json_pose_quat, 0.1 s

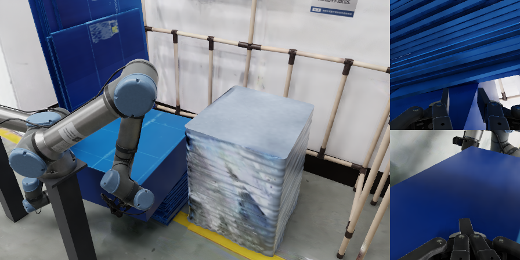R 172 -429 469, 27 82 -51, -17 56 81, 0. L 284 0 234, 98 -19 -2, 19 93 30, 35. Camera -507 -1305 1463, 70 48 -54, 57 -82 1
{"right": {"position": [0.172, -0.429, 0.469], "rotation": [0.159, -0.009, 0.868, 0.470], "gripper": 0.000}, "left": {"position": [0.284, 0.000, 0.234], "rotation": [0.699, 0.176, 0.692, 0.039], "gripper": 0.035}}

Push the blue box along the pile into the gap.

{"right": {"position": [0.172, -0.433, 0.465], "rotation": [0.160, -0.017, 0.862, 0.481]}, "left": {"position": [0.270, 0.006, 0.231], "rotation": [0.679, 0.182, 0.710, 0.040], "gripper": 0.000}}
